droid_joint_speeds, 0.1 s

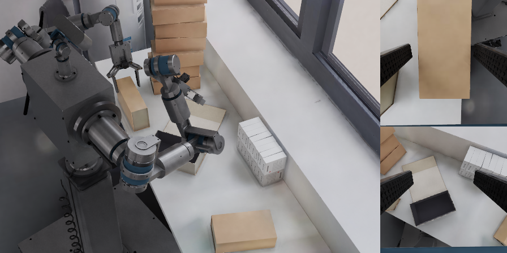R joints 163 -100 -114 -109 20 143 34, 433 -107 358, 59 10 -80, 17 -99 0, 91. L joints -117 -57 125 -110 -63 100 58, 398 306 112, -10 -34 -94, -97 26 1, 92. Camera -545 -1304 1840, 43 53 -73, 78 -63 0

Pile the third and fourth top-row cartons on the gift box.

[0.00, 0.00, 0.00, 0.00, 0.00, 0.00, 0.00, 0.00, -0.21, 0.23, -0.26, -0.15, -0.43, 0.30, -0.06, 0.00]
